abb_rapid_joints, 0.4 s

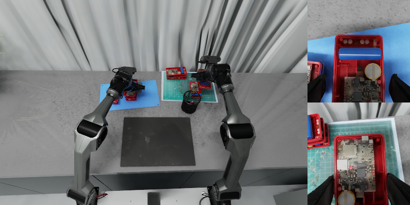R joints 0 115 -114 -2 60 5, 530 -272 122, 57 -3 -82, -7 -100 -2, 60. L joints -23 123 -115 9 59 -22, 518 126 54, 55 -3 -84, -8 -100 -1, 80. Camera -95 18 821, 56 -2 -83, -1 -100 2
T_ROB_R: MoveAbsJ [0.2,115.3,-114.3,-1.7,59.6,5.1], vmax, fine, tool0;
T_ROB_R: g_MoveTo 59.8;
T_ROB_L: MoveAbsJ [-22.6,122.6,-115.2,8.8,58.6,-21.6], vmax, fine, tool0;
T_ROB_L: g_MoveTo 79.7;

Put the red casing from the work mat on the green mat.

T_ROB_R: MoveAbsJ [-6.7,117.3,-109.0,3.1,55.9,-4.4], vmax, fine, tool0;
T_ROB_R: g_MoveTo 47.8;
T_ROB_L: g_MoveTo 79.6;
